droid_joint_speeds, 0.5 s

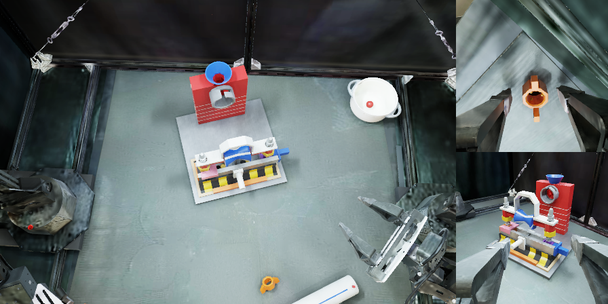R joints 61 -11 66 -84 97 143, -21 -210 220, 60 80 4, 80 -61 4, 59. L joints -68 -1 48 0 43 66, -231 364 16, 1 1 -100, 70 71 1, 44. Camera -180 24 943, 36 2 -93, 5 -100 0

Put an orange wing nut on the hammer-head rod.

[0.00, 0.00, 0.00, 0.00, 0.00, 0.00, 0.00, -0.01, -0.01, 0.01, 0.01, -0.02, -0.01, 1.00]
